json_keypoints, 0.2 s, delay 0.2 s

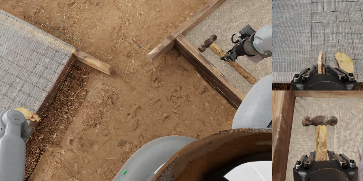R 167 -678 22, 34 -3 -94, -13 -99 -1, 32. L 639 108 99, 39 9 -92, 20 -98 0, 15. Camera 118 15 1247, 20 -26 -95, -79 -61 0
{"right": {"points": [126.5, -674.1, 135.1, 170.3, -652.3, 22.4, 163.3, -704.2, 21.8]}, "left": {"points": [591.9, 97.7, 208.7, 642.6, 90.8, 98.8, 635.5, 125.1, 99.0]}}

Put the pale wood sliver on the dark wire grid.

{"right": {"points": [126.7, -676.4, 138.0, 172.1, -644.1, 25.2, 161.6, -719.4, 25.0]}, "left": {"points": [589.5, 97.0, 226.9, 642.1, 80.9, 117.0, 631.3, 133.4, 117.2]}}
